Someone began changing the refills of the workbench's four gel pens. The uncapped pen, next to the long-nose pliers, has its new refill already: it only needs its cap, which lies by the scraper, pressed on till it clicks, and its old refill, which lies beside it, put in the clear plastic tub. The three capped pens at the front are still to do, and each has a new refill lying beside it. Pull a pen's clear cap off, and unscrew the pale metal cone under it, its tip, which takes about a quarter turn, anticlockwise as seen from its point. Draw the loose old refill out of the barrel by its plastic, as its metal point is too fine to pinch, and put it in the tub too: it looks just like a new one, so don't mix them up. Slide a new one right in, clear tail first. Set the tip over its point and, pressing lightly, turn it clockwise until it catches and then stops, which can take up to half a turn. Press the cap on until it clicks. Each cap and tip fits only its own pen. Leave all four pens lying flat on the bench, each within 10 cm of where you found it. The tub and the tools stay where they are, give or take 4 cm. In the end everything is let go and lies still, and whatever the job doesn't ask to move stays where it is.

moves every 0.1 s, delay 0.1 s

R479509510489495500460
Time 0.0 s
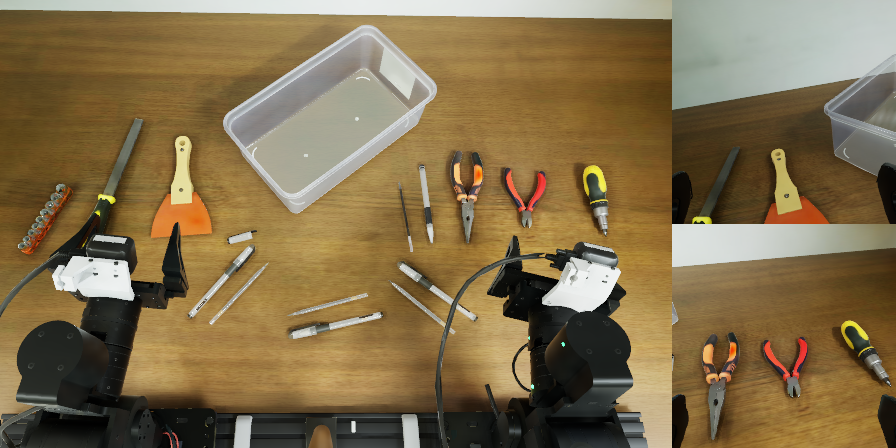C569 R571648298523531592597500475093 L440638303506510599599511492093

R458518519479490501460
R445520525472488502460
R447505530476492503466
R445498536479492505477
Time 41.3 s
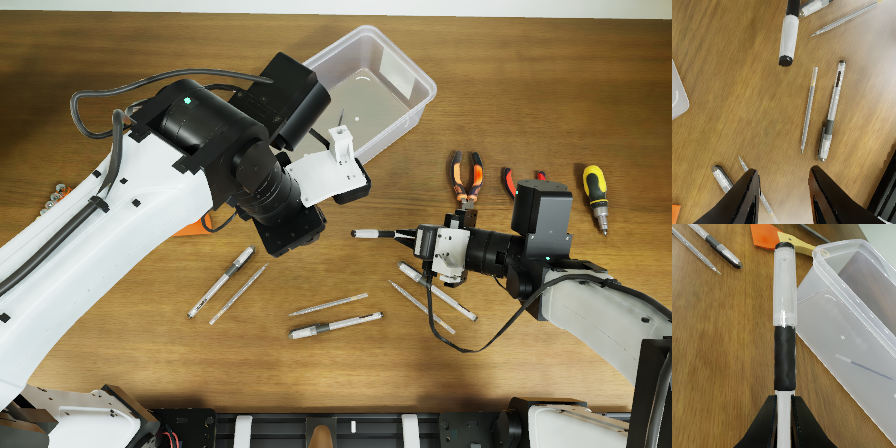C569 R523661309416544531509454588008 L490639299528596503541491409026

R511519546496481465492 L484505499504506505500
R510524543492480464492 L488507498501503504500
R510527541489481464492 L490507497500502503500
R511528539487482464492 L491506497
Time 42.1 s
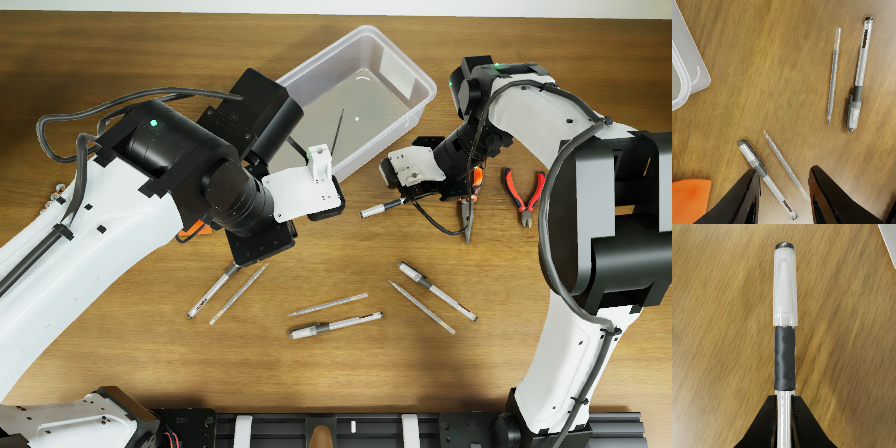C569 R529676327454587482464500593008 L484641299523597508535500406026

R500522509503496496492
R498518508503497498492
R498513504501497499492
R498510501
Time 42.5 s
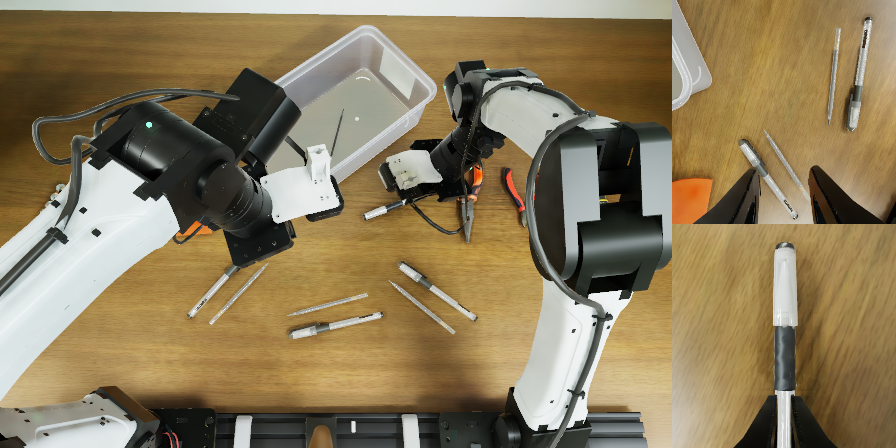C569 R530682329457589483463500593008 L484640299523597508534500406026

R498508500500498499522
R498506501500498499522
R498506501500498499516
R498506500
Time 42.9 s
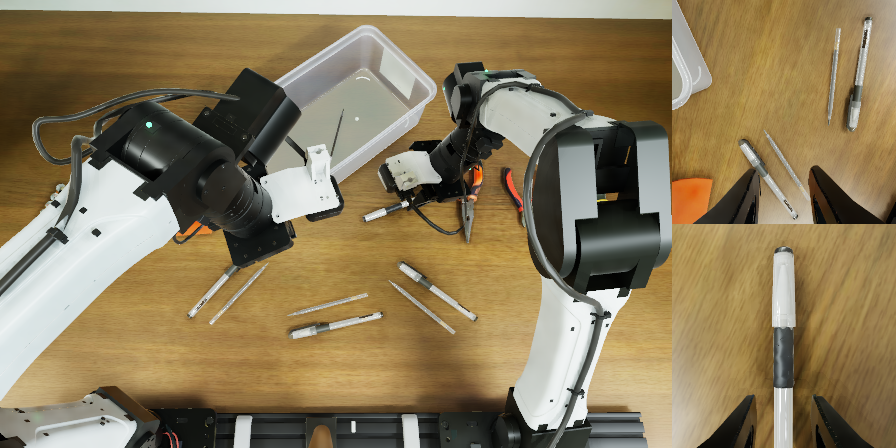C569 R530683329457589482462500593029 L484640299523597508534500406026

R498503501
R499500502
R499499502
R500499503
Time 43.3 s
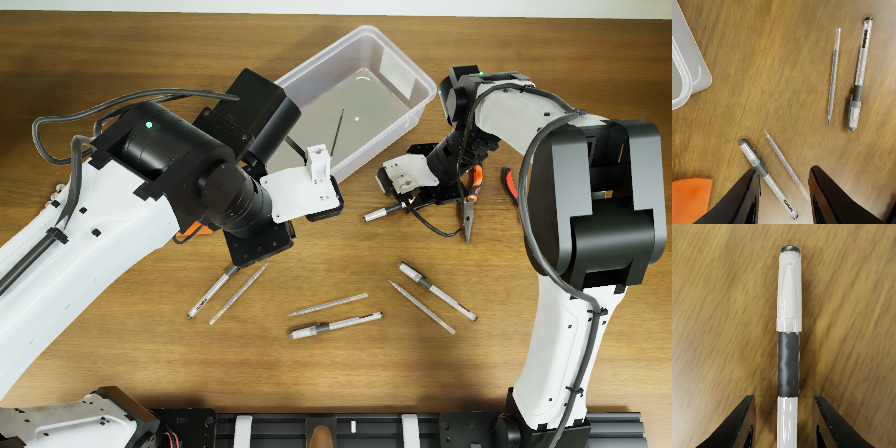C569 R530684328458589481461501592029 L484640299523597508534500406026

R499497502
R499495502
R499487502
R499479503
R498466500
R496456497
R483459477504503501500
R472466459507506501500
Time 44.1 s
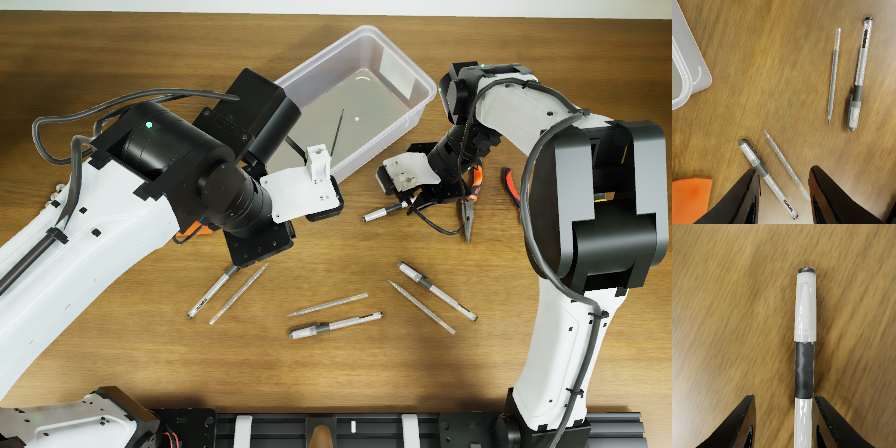C569 R529679326459589478460504592029 L484640299523597508534500406026

R464478436503510501500
R463488425497513501500
R465492423495515501500
R465493424494516502500
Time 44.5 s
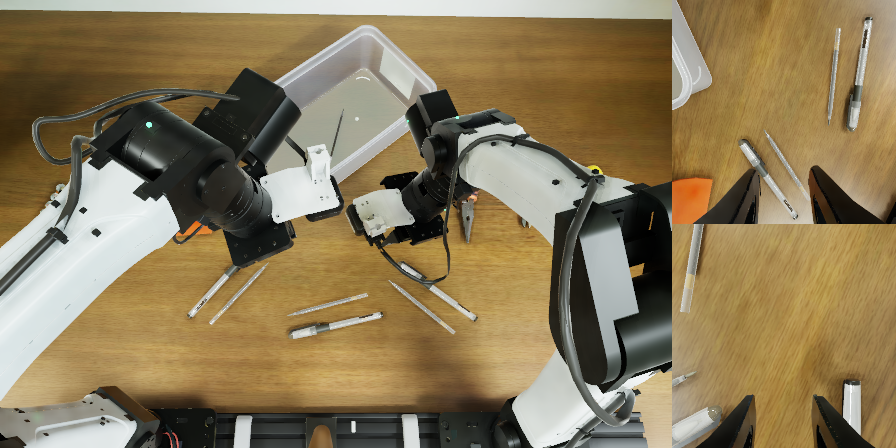C569 R516674308459590487462496592029 L484640299523597508534500406026

R467494427494517502500
R470497430494518501500
R482510451494517500500
R494521472494515498500
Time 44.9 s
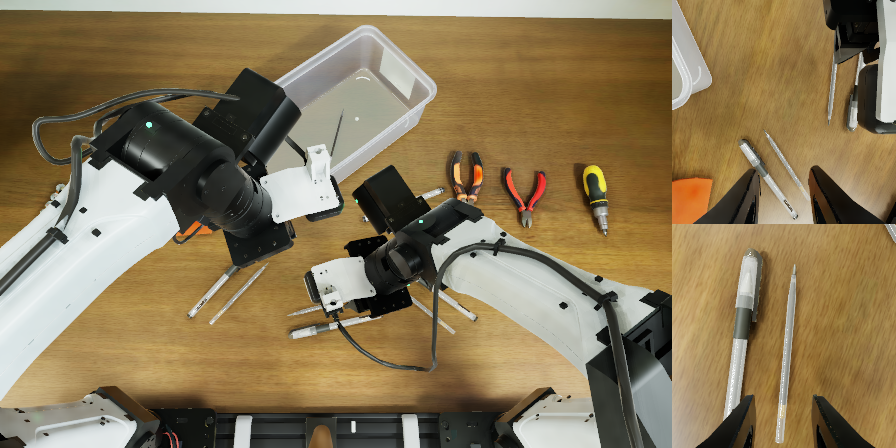C569 R501674283454588491469494595029 L484640299523597508534500406026

R504519488494512497500
R507512492494508497500
R506506494496506498500
R505504495497504498500
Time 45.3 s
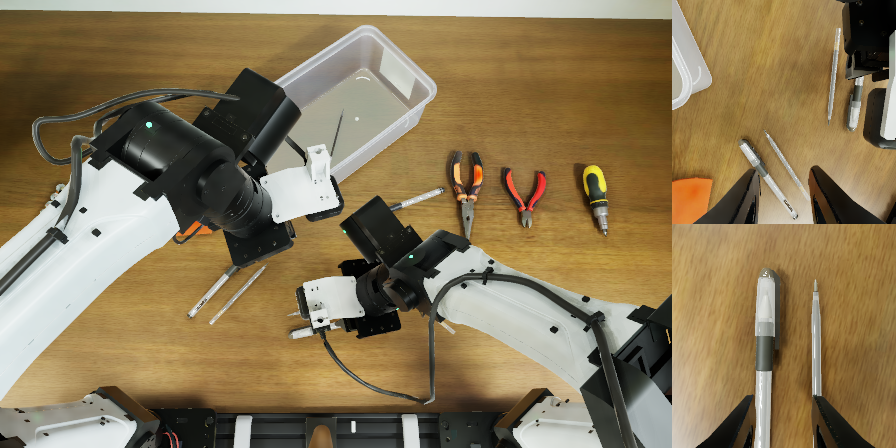C569 R501677281454589492476497597029 L484640299523597508534500406026

R505504495497503499500
R505504494497503499500
R504503495498502499500
R502501498
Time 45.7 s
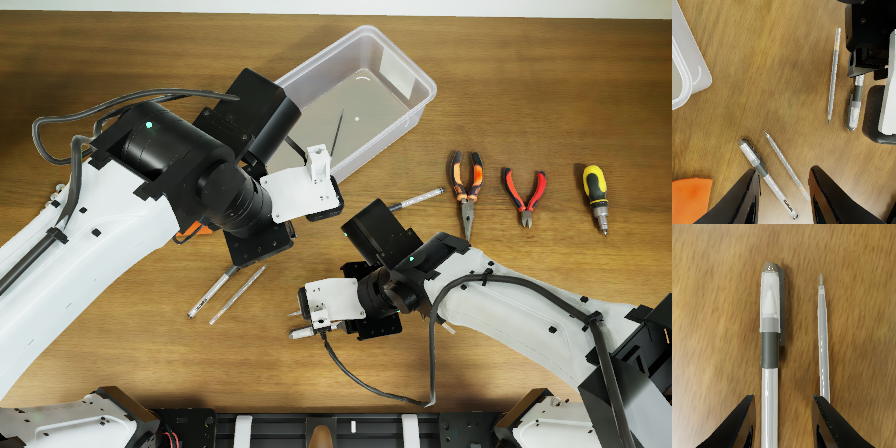C569 R502679280455589491478499598029 L484640299523597508534500406026

hold
hold
hold
R499498501
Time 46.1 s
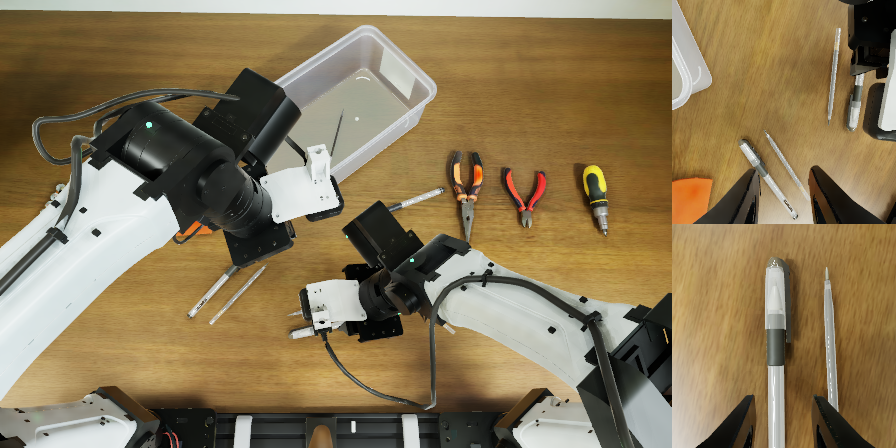C569 R502679280456589490479500598029 L484640299523597508534500406026

R499498501
R498499499
R497501498
R497502496
R498503495500499500500
R498505496
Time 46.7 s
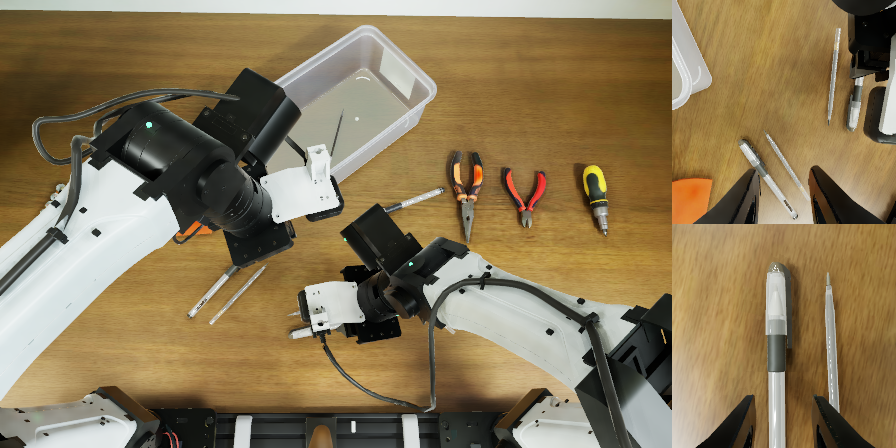C569 R501679279455589491479499598029 L484640299523597508534500406026

R498507496
R499511497
R501515497
R503517497
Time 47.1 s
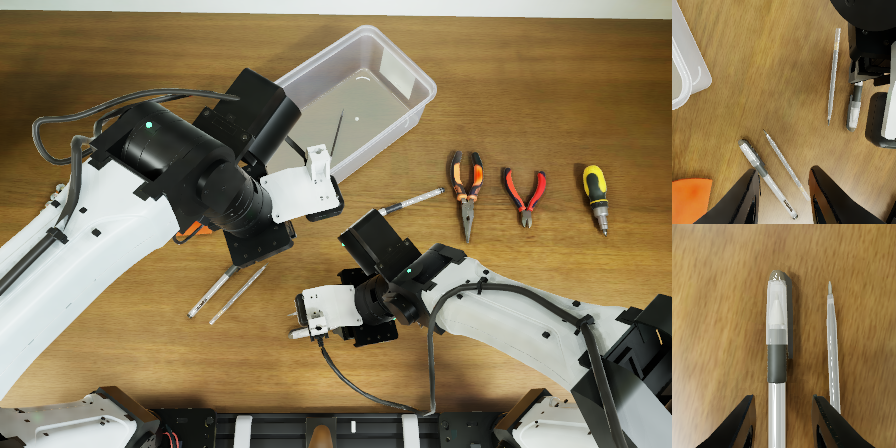C569 R500681279453588492478497598029 L484640299523597508534500406026

R504518496498499497500
R503513497498499498500
R502509497
R502506497
